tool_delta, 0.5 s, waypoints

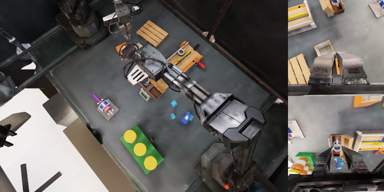R 2 690 287, 1 100 1, 74 -1 67, 26. L -77 653 472, 21 82 -53, -92 -1 -38, 0. Camera 793, -1 96 29, 100 1 0

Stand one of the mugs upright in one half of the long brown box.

R499499506500500500474 L501501500500500500500
